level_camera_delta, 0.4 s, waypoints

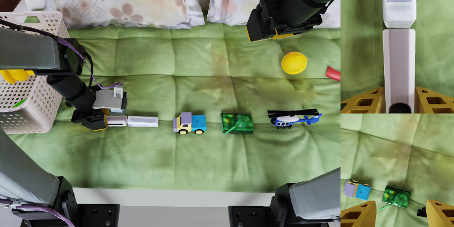R 196 307 406, -17 90 40, 96 7 26, 44. L -184 530 336, 31 95 -1, -1 -1 -100, 24. Camera 547, -1 83 56, 100 1 0

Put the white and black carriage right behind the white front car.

R500500500500500500500 L500507501500500500499
